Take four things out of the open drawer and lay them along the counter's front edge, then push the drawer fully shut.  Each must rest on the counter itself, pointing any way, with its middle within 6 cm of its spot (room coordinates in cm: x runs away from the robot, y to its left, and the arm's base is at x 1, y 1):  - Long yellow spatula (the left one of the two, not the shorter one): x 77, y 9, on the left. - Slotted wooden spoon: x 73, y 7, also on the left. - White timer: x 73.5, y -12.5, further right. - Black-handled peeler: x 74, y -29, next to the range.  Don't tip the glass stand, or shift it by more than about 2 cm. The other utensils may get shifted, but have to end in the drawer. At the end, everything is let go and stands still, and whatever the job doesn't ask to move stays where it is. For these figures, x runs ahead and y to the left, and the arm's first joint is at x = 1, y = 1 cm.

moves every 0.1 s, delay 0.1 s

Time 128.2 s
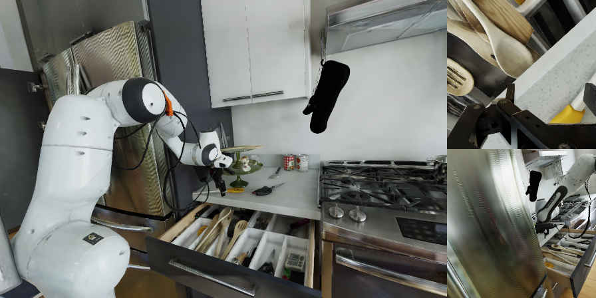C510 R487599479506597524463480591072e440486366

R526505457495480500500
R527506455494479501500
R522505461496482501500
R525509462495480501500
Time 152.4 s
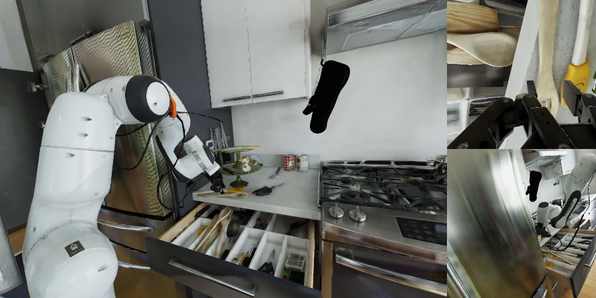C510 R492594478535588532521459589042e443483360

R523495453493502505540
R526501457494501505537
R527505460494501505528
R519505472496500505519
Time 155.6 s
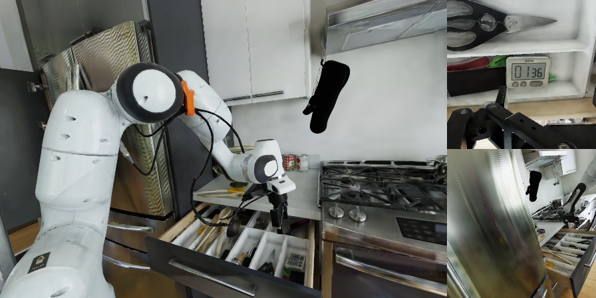C510 R548612410513599498550496587087e460486350

R518538496497500505500
R518540495497500505500
R518541494497501505500
R517537496497501505500
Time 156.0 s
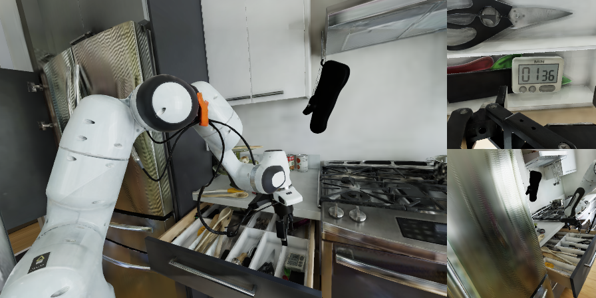C510 R551624406508600494552501585087e467492352

R516534498498500504500
R514529501498500503500
R512526502
R511522502
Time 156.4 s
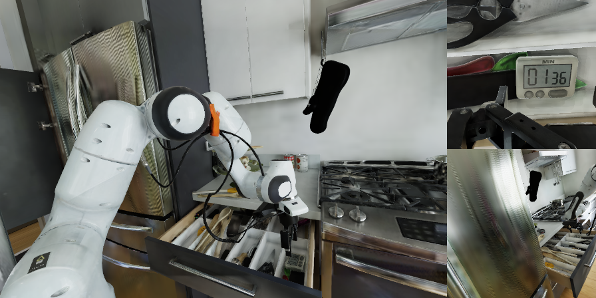C510 R553631404506600492553504584087e471496354

R510520503
R510518504
R510515505
R509515506
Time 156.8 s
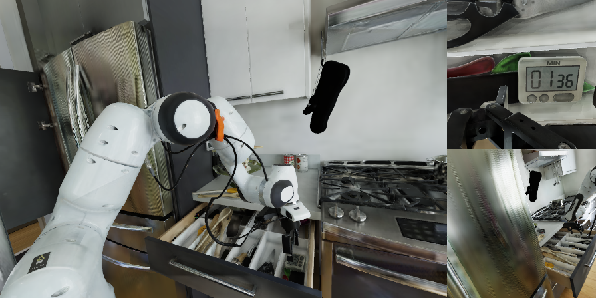C510 R554635403504599491554505584087e473498355

R509515506
R508516506
R508514506
R508512506
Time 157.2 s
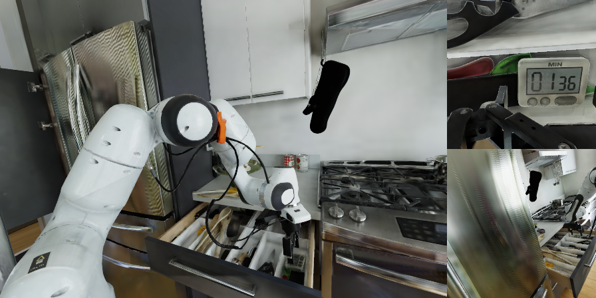C510 R554638403504599491553505584087e474499356

R508510507
R509508507
R507507506
R506506505
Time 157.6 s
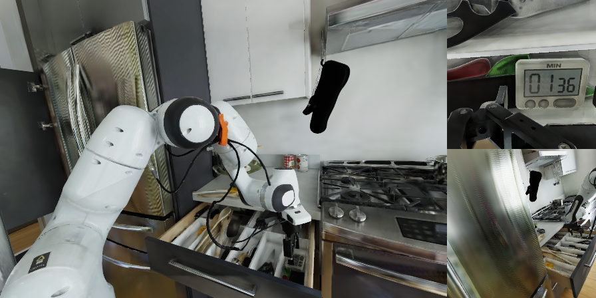C510 R554639404504600491553505584087e475500356

R505505504
R505504504
R505504504
R505505504
R504505503
R504505503
R504505503
R504505503
R504505503
R504504503
R503503503
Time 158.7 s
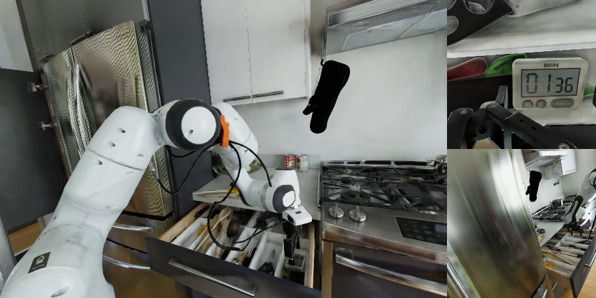C510 R555639404504600491553505584087e476501357

R502502502
hold
hold
hold
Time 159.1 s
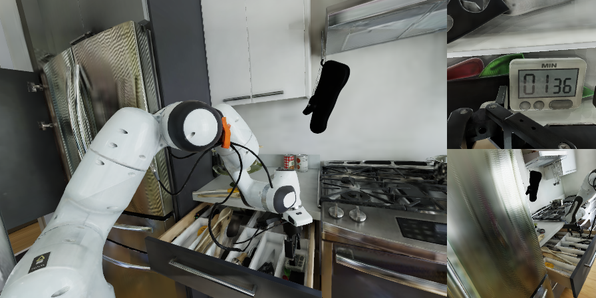C510 R556640405504600491553505584087e476502357

hold
R499501501499499501500
R498504500498499502500
R497506500498499502500
R497508498498499502500
R498508497
R499508497
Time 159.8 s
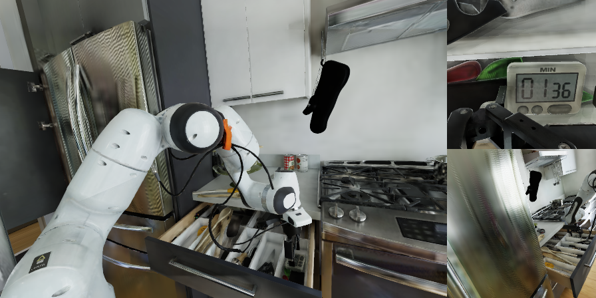C510 R555642405504600491553506585087e477503358

R500507497
R500507497
R500508498
R500508498
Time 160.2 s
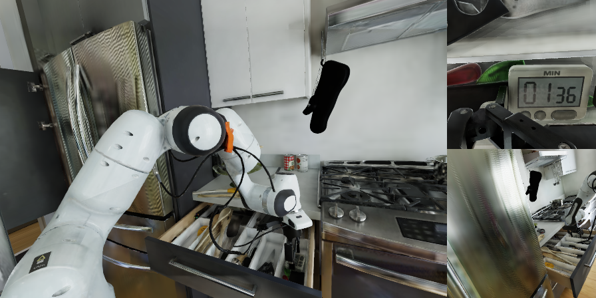C510 R555644405503599490552507585087e478505358

R501506499
R501504499
R501501500500500500471
R501500500500500500471
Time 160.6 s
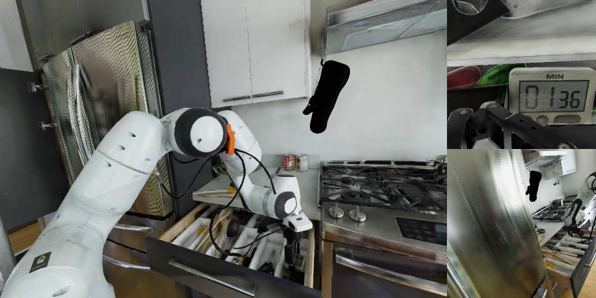C510 R555646404503599490552507585086e479506359

R501499500500500500474
R500500499500500500475
R500500499500500500475
R500500499500500500475
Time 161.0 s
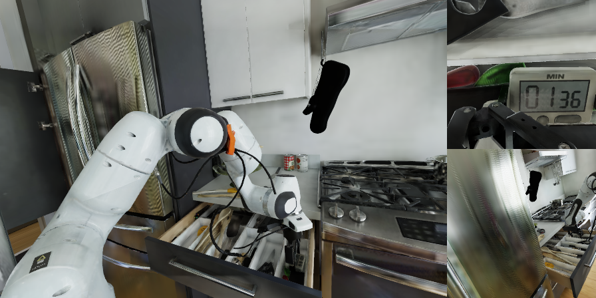C510 R555646404503599490552507585084e479506359

R500494499
R500489499
R500483499
R499479499
R497480498
R495484497
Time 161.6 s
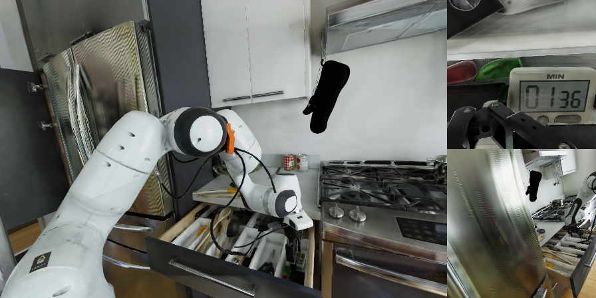C510 R557644405504599491552506585084e478505358

R493488496
R492491495
R492492495
R492492495
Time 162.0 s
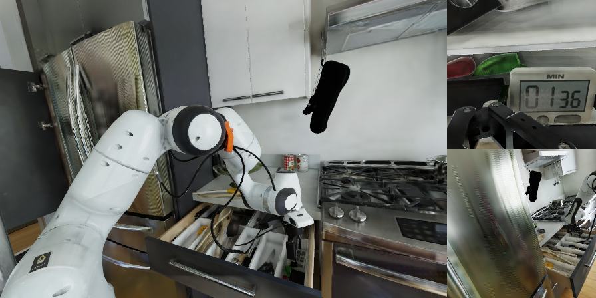C510 R557643405505599491552506585084e478504358

R493492496
R493493496
R493493497
R493494497
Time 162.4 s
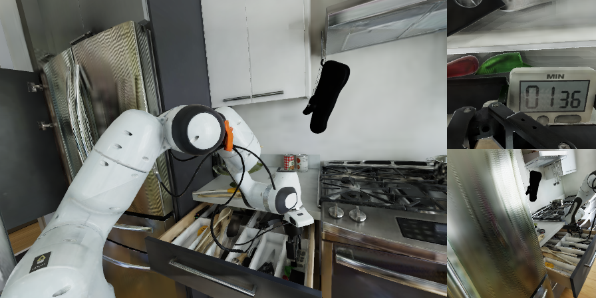C510 R557642405504599490552507585084e478504358

R493496498
R493497498
R493497498
R494497498
R494497498
R494497498
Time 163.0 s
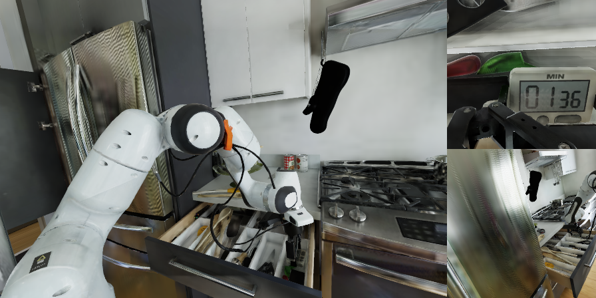C510 R556641404504599490552507585084e477504358

R495497499
R495497499
R496497499
R495498499
R495498499
R495498499
R496498499
R496497499
R497497499
R497498499
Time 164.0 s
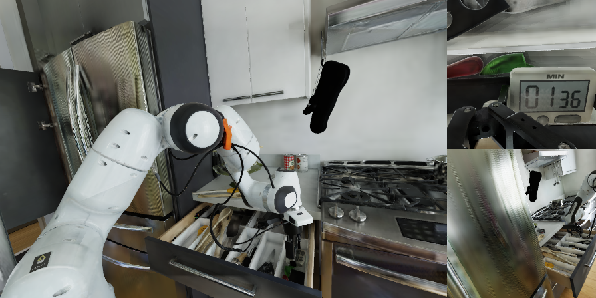C510 R556641404504599490552507585084e477503358

R497498499
R497499499
R497499500
R497499500
R497499500
R498499500
R498499499
R498499499
R498499499
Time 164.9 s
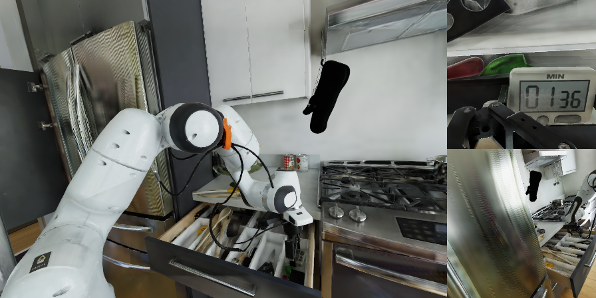C510 R556641404503599490552507585084e477503358

R498499499
R499499499
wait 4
R500482500
R499465500
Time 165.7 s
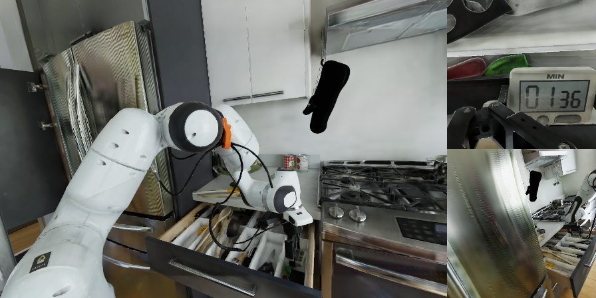C510 R555641404503599490552507585084e476502357

R497450505500491501490
R495441510501484501490
R491442514501478502490
R488446515502475502490
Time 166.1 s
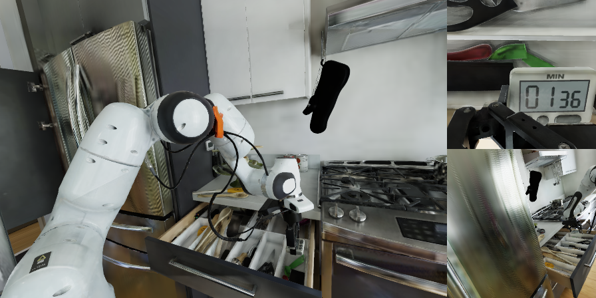C510 R556627406503599490544508589084e472497355

R488451515502473502490
R490454514502472502490
R491458516502472502490
R492461518502473502490
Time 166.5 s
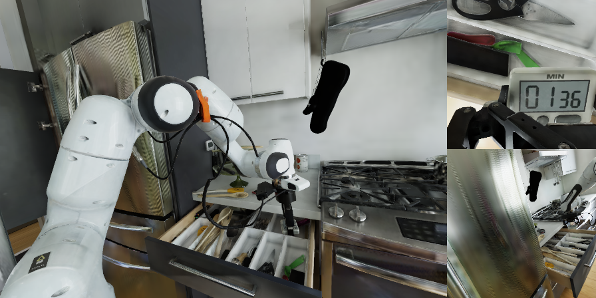C510 R552609411504600492514507599084e464490352

R492467523502473502490
R493471527502472502490
R494477533502472502490
R496481537502472502490
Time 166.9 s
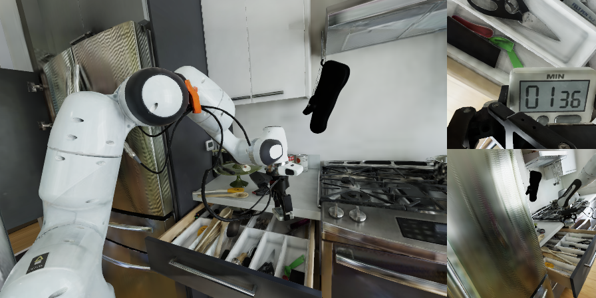C510 R547600418504600495484506599084e460487351

R497488542502473502490
R497493546502473502490
R498499550502473503490
R499505554502474503490
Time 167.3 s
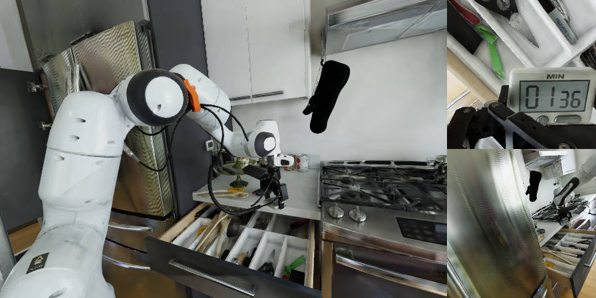C510 R543595428503600497460504591084e460487352

R504507543501481502490
R505509543501481502490
R505508545501479501490
R508506537501483500490
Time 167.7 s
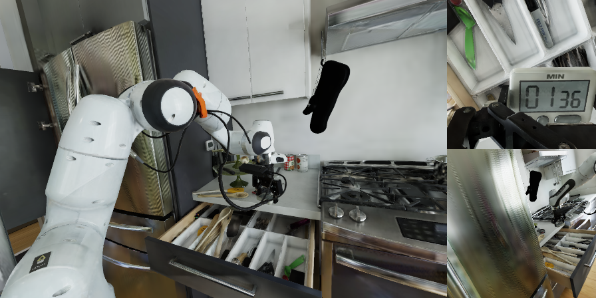C510 R538596441500600499437501578084e463491356

R507506541501482500490
R506506544501480500490
R508506537501484500490
R508508541501483500490
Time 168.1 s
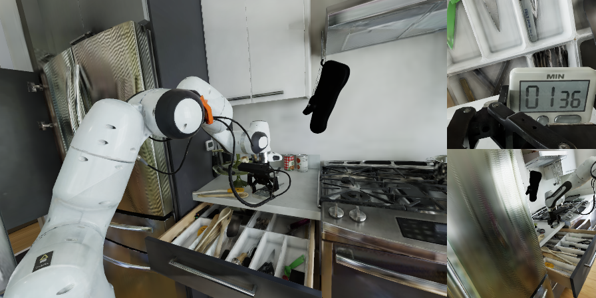C510 R535597451499600500423500564084e465495361

R508510543501482500490
R509510540501484500490
R511517536501488499490
R514521529501493499490
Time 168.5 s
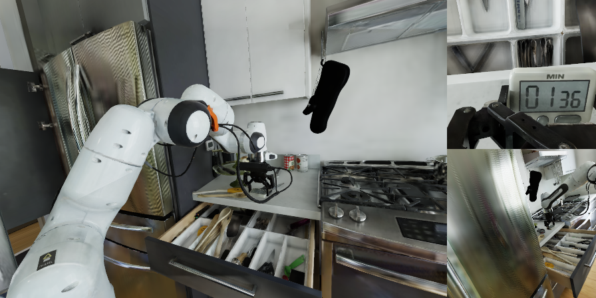C510 R533598459498600500414498552084e468499365

R516523524501496499490
R516521520
R516516517501499499490
R516513514
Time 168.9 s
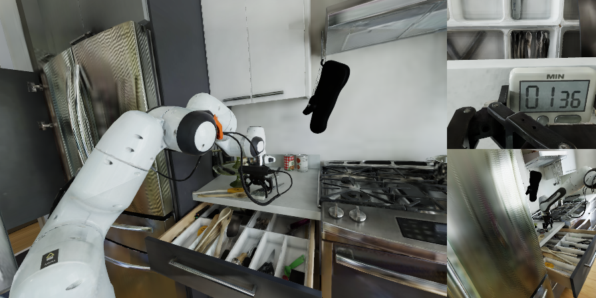C510 R533604465497600500412497547084e470504369

R516512512
R516510509
R516510508
R516510508
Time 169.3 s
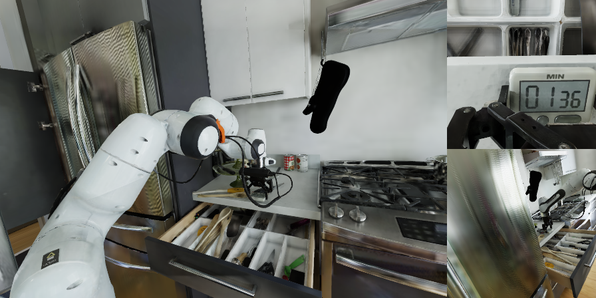C510 R533606466496600500411497546084e471506370

R516509508501500497514
R516507508501500497500
R514505506501500497500
R513504504501501497500
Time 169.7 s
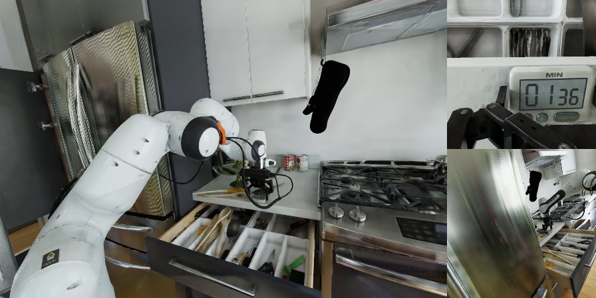C510 R533607466496600500411497546087e472507370

R513504504501501497500
R513504504501501497500
R513504504501501497500
R513504504501501497500
R512504504502501498500
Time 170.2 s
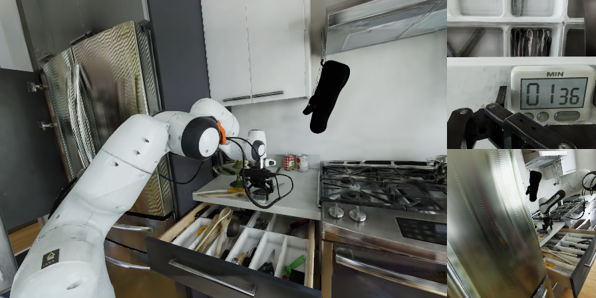C510 R534607465497600499411498545087e472507370

R509504504
R507503503
R505502503
R504501504
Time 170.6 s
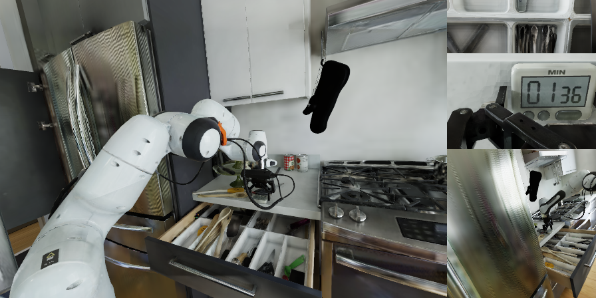C510 R535608466498600500411499545087e472508370

R503501504
R503501503
R502502503
R502502503
R502502503
R502501503
R502501503
R502501503
R502501503
R502501503
R502501503
R502501502
R501501502
hold
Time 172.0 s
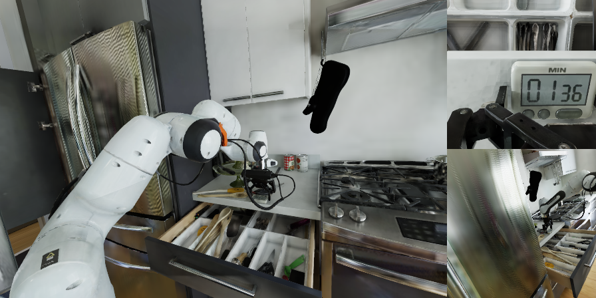C510 R536608466499600501411499546087e473508370

hold
hold
hold
hold
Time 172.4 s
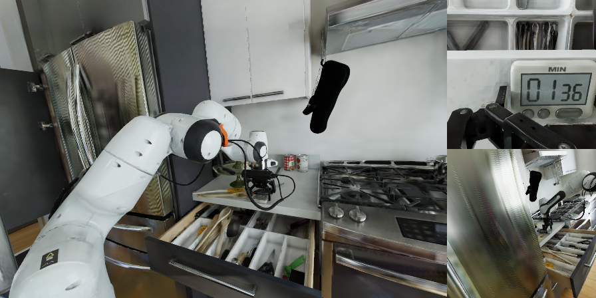C510 R536609466499600501411498546087e473508370

hold
R499490498
R498480496
R491465481498500498460
R482452465496500497460
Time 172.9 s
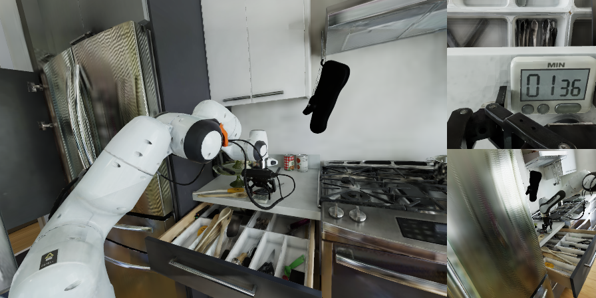C510 R537607467499600502411498546086e472507369

R473461451495500497460
R467474441494500498460
R463489436494500498465
R468499445496501499474
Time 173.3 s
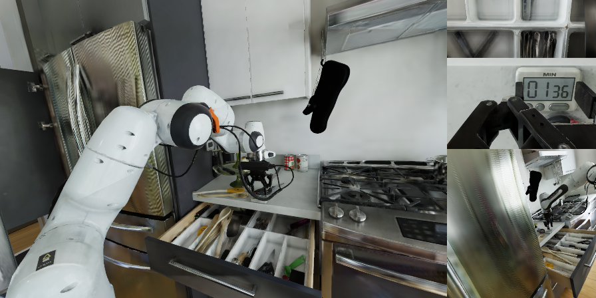C510 R533596457503600499411503546047e467497363

R468503446497501499484
R468503446497501499493
R467503443497501499500
R471500451
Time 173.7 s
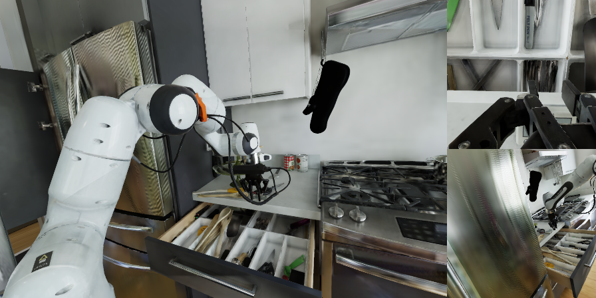C510 R527598446505600495411506545030e460489357

R471499449499501499500
R470499447499501498500
R469500443498501498500
R473499450
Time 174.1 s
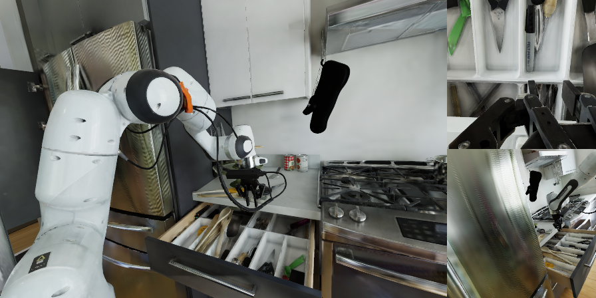C510 R521599437506600493411508546030e454484353

R473500449499500498500
R473502448499500498500
R472504443498500498500
R476503450
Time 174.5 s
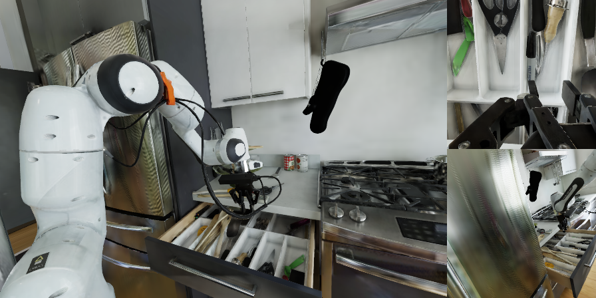C510 R515601425509599491412512545030e445479348

R477508451
R477514452499500498500
R476520449
R480517456499500498500
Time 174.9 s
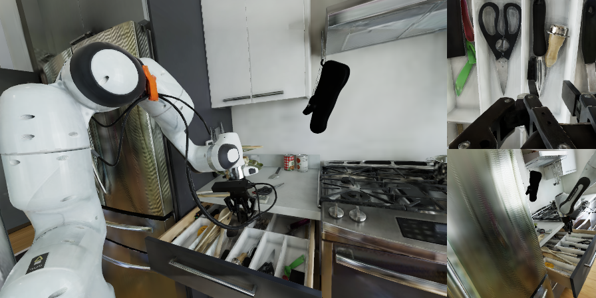C510 R510604416510599489412514545030e440477344

R483523459498500498500
R487528463498500497500
R487535464498501497500
R489530469498501498500
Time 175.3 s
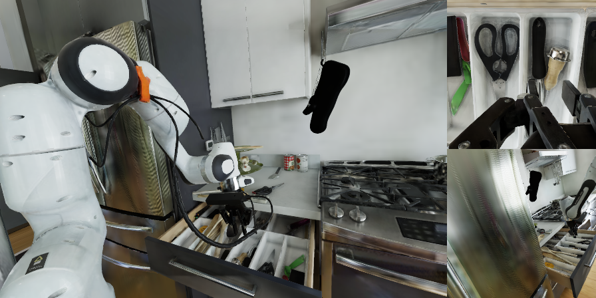C510 R505612408512598488412516544030e438476343

R491531473
R495529477499502499500
R497528479
R497526481499502499500
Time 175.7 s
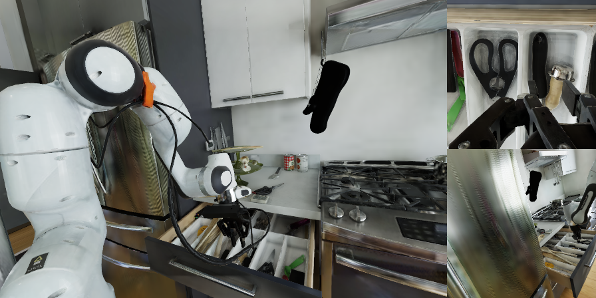C510 R503620403514598486412519543030e440477344

R497522483
R497518484
R498512486
R498510487
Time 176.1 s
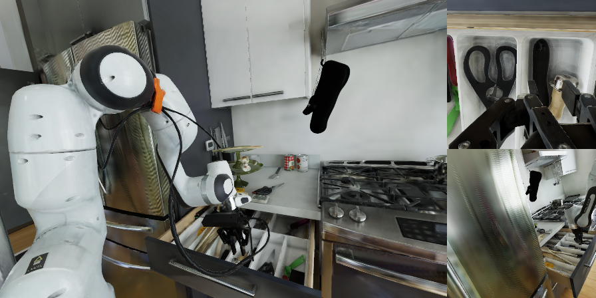C510 R502627400515598485412520543030e445478346

R499509487
R500510487
R500512487
R499512487
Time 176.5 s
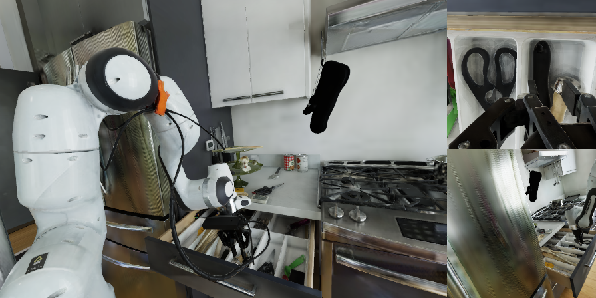C510 R503628400515598485412520543030e446479346

R499509488
R499506489
R499503490
R499502491
